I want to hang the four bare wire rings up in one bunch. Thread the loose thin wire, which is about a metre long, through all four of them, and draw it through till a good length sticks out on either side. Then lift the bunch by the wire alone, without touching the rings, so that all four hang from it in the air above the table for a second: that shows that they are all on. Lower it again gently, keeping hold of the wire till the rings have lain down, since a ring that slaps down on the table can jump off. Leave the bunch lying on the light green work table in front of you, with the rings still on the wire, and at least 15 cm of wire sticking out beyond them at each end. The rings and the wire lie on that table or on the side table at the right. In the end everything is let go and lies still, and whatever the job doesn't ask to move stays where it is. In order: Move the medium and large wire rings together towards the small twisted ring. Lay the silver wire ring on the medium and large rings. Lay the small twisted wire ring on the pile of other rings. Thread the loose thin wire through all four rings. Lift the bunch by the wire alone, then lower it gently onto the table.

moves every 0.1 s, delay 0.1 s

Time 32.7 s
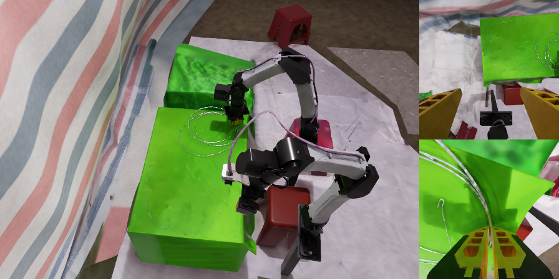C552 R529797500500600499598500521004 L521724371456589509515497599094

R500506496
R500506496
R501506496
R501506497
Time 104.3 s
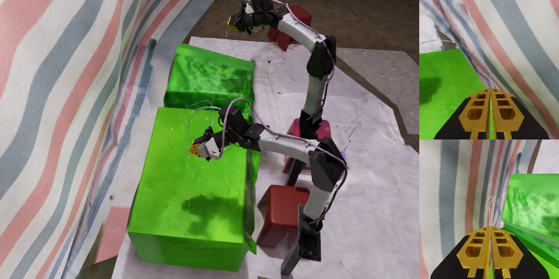C552 R520714570424550542560579515000 L482737420409539487460425553000

R500546515494500492500 L502529516500495493500
R500552519493501491500 L502535520500495491500
R501559520492501489500 L503542520499495489500
R502563519491501489500 L504544518499495488500
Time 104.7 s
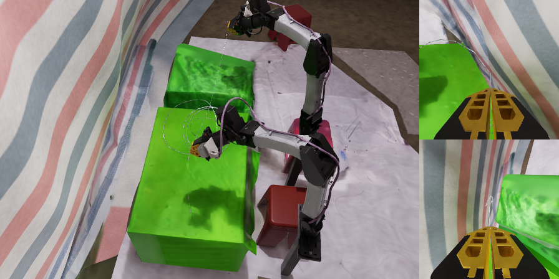C552 R521723576428555542564576511000 L481745424412545483453427550000

R502562516491501489500 L505543515499495488500
R503561515491502489500 L505542512500495488500
R504560515492502489500 L505543512500496487500
R504558514492502489500 L506541510500496488500
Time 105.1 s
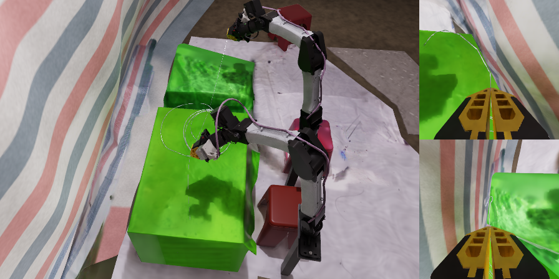C552 R521737582434563540571571506000 L481755427418553479444431546000

R505559513492502489500 L506542510501497487500
R505560513491503489500 L507544511502498485500
R505553510492502490500 L507541511503499486500
R505553510492503490500 L507543509503500485500
